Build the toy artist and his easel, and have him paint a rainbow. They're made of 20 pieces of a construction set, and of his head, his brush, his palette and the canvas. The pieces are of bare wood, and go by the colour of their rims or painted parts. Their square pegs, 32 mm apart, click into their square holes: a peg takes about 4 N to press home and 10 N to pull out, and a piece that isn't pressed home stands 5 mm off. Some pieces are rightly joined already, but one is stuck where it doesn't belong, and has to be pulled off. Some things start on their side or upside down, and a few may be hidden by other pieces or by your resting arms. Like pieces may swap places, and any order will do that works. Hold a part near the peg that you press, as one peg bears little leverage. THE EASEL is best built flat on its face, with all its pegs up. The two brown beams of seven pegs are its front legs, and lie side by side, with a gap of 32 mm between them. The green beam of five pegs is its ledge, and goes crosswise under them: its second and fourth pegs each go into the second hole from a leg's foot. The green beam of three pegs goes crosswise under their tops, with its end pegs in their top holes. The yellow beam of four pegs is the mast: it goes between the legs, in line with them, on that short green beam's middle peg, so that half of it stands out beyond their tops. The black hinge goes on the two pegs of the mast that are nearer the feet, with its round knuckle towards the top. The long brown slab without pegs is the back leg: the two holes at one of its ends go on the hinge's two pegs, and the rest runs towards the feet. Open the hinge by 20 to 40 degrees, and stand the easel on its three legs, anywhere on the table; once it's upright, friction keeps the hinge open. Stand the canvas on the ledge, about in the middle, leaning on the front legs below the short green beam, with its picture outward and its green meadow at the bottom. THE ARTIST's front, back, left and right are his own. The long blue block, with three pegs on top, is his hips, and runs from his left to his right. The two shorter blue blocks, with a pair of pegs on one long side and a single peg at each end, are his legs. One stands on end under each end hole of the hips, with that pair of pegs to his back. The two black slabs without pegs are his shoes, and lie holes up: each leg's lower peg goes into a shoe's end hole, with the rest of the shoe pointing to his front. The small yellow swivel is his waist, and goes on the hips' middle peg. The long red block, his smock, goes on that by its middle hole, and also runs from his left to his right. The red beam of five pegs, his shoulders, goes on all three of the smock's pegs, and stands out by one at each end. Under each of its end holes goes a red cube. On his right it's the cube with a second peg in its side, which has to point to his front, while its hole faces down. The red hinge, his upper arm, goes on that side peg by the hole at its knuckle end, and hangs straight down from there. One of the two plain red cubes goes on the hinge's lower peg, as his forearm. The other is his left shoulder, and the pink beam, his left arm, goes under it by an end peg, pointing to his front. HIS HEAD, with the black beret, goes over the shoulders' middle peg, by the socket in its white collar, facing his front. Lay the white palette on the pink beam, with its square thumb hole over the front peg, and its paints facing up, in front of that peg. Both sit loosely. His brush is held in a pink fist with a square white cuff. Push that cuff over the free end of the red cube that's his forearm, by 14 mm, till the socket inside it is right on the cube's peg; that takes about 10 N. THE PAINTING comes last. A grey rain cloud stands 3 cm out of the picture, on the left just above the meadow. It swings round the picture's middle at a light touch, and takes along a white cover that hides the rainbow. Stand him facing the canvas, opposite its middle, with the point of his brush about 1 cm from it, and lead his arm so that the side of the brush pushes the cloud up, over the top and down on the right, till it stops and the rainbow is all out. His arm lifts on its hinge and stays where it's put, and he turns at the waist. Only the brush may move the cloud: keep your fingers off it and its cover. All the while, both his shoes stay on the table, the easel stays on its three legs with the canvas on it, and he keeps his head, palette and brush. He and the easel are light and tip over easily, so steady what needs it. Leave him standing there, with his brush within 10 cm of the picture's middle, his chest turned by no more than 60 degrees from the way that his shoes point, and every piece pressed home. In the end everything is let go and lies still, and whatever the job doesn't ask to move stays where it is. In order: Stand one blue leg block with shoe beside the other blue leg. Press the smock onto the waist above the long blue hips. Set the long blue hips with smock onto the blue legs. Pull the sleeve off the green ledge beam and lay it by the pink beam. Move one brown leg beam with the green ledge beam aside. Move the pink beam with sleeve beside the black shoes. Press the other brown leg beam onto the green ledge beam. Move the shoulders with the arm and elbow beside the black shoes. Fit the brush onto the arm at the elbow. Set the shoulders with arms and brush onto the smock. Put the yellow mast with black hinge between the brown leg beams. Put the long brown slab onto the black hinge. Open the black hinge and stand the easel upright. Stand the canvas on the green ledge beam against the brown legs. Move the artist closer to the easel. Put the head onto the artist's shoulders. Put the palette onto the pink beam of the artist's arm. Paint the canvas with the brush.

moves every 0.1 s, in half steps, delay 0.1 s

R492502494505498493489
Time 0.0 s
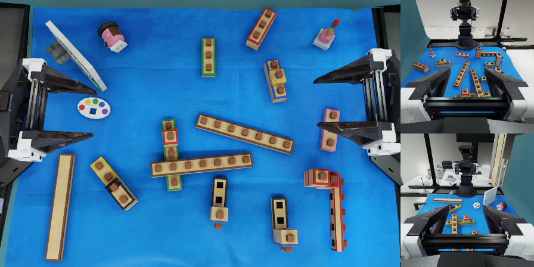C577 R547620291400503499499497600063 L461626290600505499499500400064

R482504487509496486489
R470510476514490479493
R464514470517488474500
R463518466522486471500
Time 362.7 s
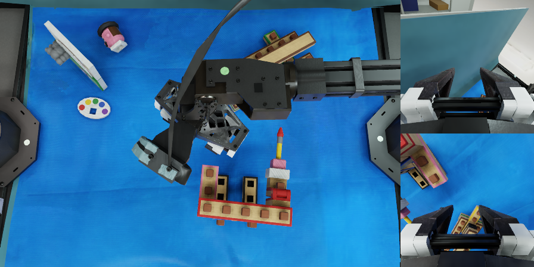C577 R502653289501600498417501556047 L499587366572521567570476433047

R520486569524520475500 L497492500
R523484566524522475500 L500494500
R524480565522522477500 L497492500
R526476563522524480500 L500494500
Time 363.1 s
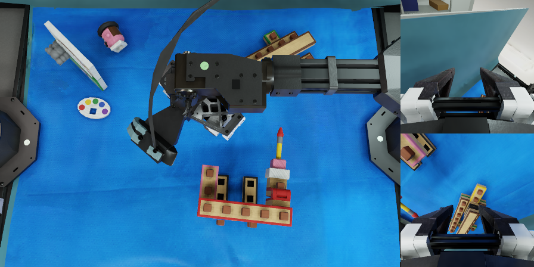C577 R506654300519597513425506566047 L499587366572521567570476433047

R526474560522524480500 L499496501
R526472558523524481500 L500494500
R528470553525526480500 L500494500
R526480549523526484500 L497494500
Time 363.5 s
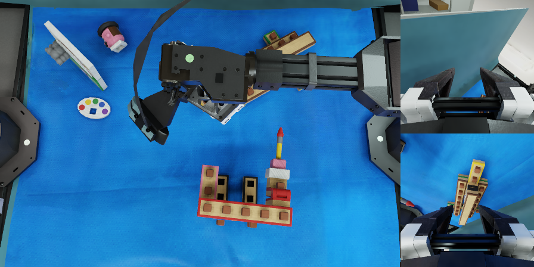C577 R510653310536591523436506577047 L499587366572521567570476433047

R526492546520524487500 L500494500
R520506536513516493500 L500494500
R513514523507510499500 L500494500
R512516513504506502500 L500494500
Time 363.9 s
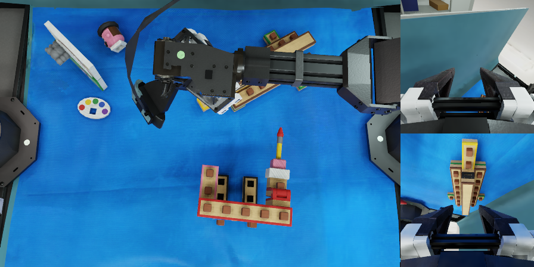C577 R513655317546585528446502584047 L499587366572521567570476433047

R511514509 L500494500
R510506507 L500494500
R507496507 L500494500
R508494506 L499492499
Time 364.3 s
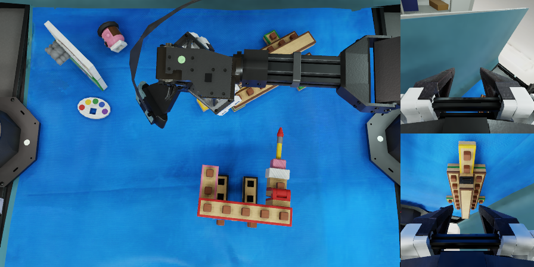C577 R514660318547584528447501585047 L499587366572521567570476433047

R508496506 L497492500
R508498506 L500494500
R508498506 L499496501
R508490506 L499494501
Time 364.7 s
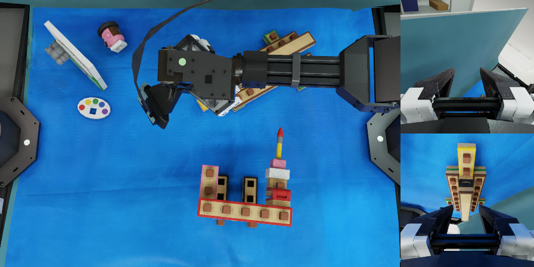C577 R514663318547584528447501585047 L499587366572521567570476433047

R507484502
R506480503
R505478506500504506500
R506480503
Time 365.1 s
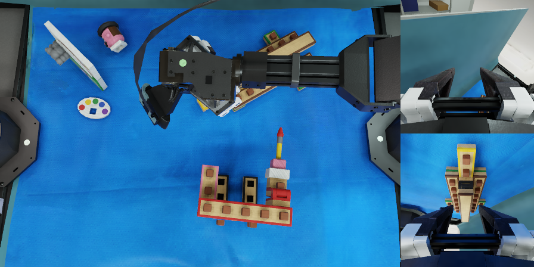C577 R515664319547584528447501585047 L499587366572521567570476433047

R506478503 L500496500
R504476502
R506474503
R504474502
R506474503
R504472502
R504474502
R503474503
R506472503
R508492506
R512514508500502506500
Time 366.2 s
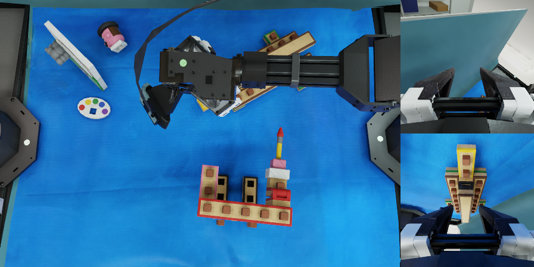C577 R515665319547584528448501585047 L499586366572521567570476432047

R511506506500502506500
R514500509500504506500
R515498511498504507500
R517498512500502508500
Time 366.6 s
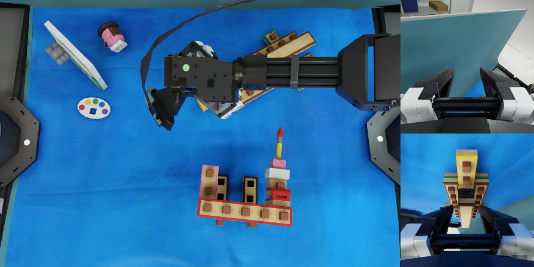C577 R517671320547584528448501585047 L499586366572521567570476432047

R514494512501502507500
R511488509501502507500
R510484507501502507500
R508482509501502507500
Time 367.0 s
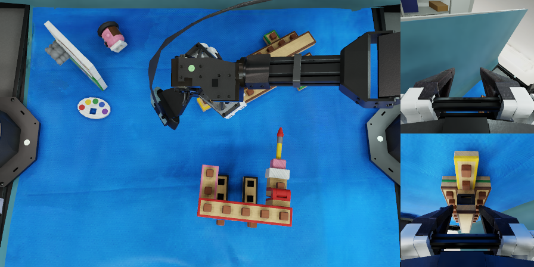C577 R519675321547584528448501585047 L499586366572521567570476432047

R508482509
R505484506500502503500
R504484502
R503486500
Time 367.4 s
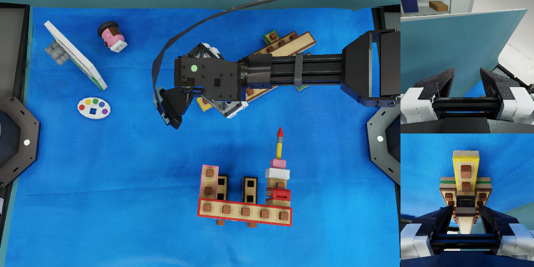C577 R519676321546584528448500585047 L499586366572521567570476432047

R503486500500502503460
R503484500499502501460
R503484500500502500467
R503484500499502501471
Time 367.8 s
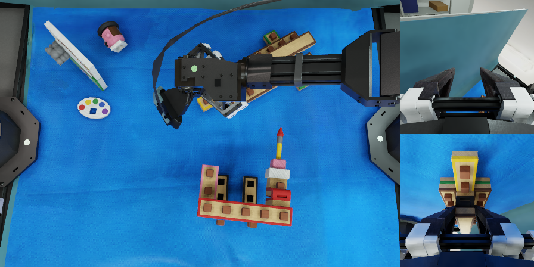C577 R519677322546584528448500586030 L499586366572521567570476432047

R503484500500500503471
R501484501500502503471
R503484500
R503484500
R501484501
R503484500
R503484500
R503484500
R503484500
R503484500
R503486500
R503486500
R500486500
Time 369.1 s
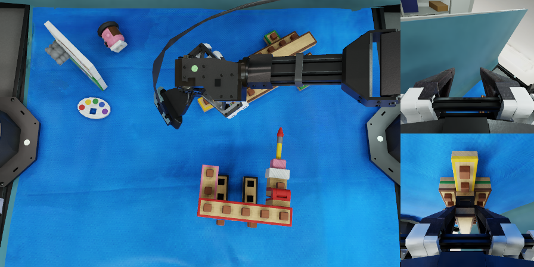C577 R520676321547584528448500586030 L499586366572521567570476432047

R500486500
R500486503
R501486501
R500486503
R510460507
R518436511498500504490
R532412520497500508490
R540406526497500511490
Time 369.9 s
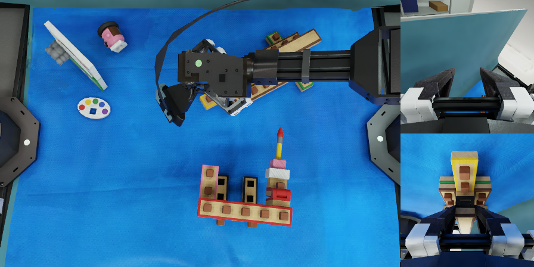C577 R522671322546585527449501586030 L499586366572521567570476432047

R547408530497500511490
R553412530497500508490
R557418532495500510490
R558422533495500513490
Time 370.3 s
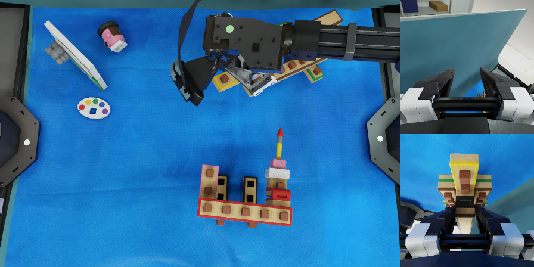C577 R530657327541588524449501586030 L499586366572521567570476432047

R561428536494500517490
R561436539491498522490
R564446539486500529490
R564452539485500533490
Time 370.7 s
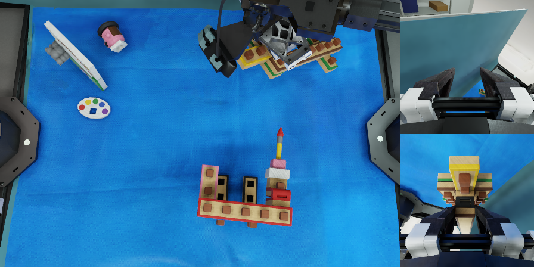C577 R540645333532593519448500585030 L499586366572521567570476432047

R544470527489502524490
R544476527489500526490
R550482527483498532490
R537484523486500524490
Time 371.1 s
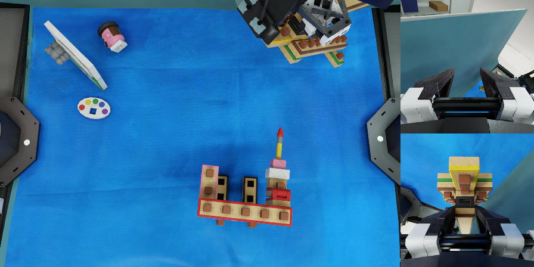C577 R550640338516598510448500585030 L499586366572521567570476432047

R544486530486504524490
R547486527483498529490
R527458524485498528490
R501432516489496518490
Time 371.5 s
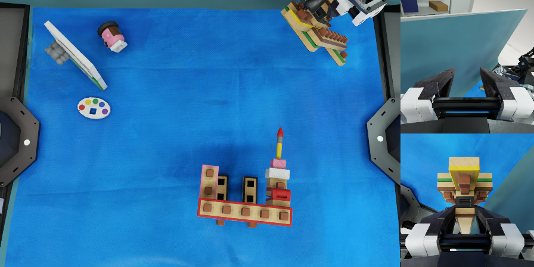C577 R559637344500600501448500585030 L499586366572521567570476432047

R454440491493486510490
R427458477497480506490
R412480470499476501490
R429488476499482501490
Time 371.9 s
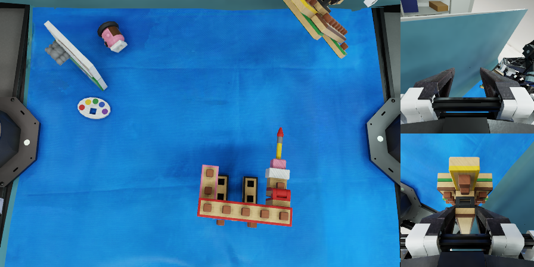C577 R554628343495600497443500582030 L499586366572521567570476432047

R433490475499484501490
R429490467499484501490
R417488460500478503490
R436492466499482501490
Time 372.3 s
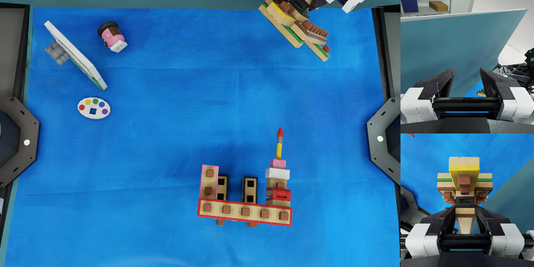C577 R544626338496600496435500576030 L499586366572521567570476432047

R439492464499484501490
R435492459499484501490
R426490449498480504490
R442494458500484503490
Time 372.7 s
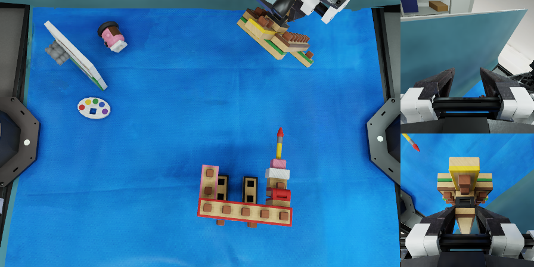C577 R534625331496600495428500569030 L499586366572521567570476432047

R444492454500484503490
R441492448500484503490
R435492438499480501490
R448494450497484503490
